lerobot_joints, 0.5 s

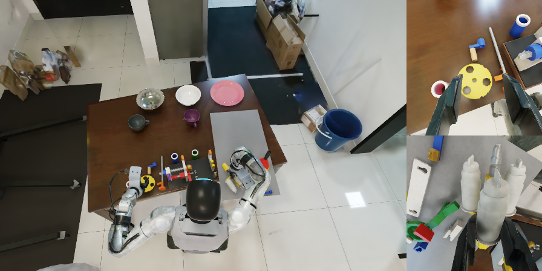R joints -100 -49 107 19 -66 -76 4, 269 -152 97, -7 -2 -100, -55 83 2, 28. L joints 44 53 38 -37 -69 42 -3, 205 298 150, 78 -5 -62, -6 -100 1, 49. Camera -181 -16 1235, 51 3 -86, 7 -100 0
{"right_j1.pos": -100.3, "right_j2.pos": -49.3, "right_j3.pos": 107.3, "right_j4.pos": 19.5, "right_j5.pos": -65.9, "right_j6.pos": -76.2, "right_j7.pos": 4.1, "right_grip.pos": 34, "left_j1.pos": 44.1, "left_j2.pos": 53.2, "left_j3.pos": 38.4, "left_j4.pos": -37.2, "left_j5.pos": -69.4, "left_j6.pos": 41.8, "left_j7.pos": -2.9, "left_grip.pos": 61}

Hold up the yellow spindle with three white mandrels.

{"right_j1.pos": -92.4, "right_j2.pos": -83.0, "right_j3.pos": 99.9, "right_j4.pos": -9.9, "right_j5.pos": -59.0, "right_j6.pos": -48.5, "right_j7.pos": 8.8, "right_grip.pos": 19, "left_j1.pos": 44.1, "left_j2.pos": 53.2, "left_j3.pos": 38.4, "left_j4.pos": -37.2, "left_j5.pos": -69.4, "left_j6.pos": 41.8, "left_j7.pos": -2.9, "left_grip.pos": 62}
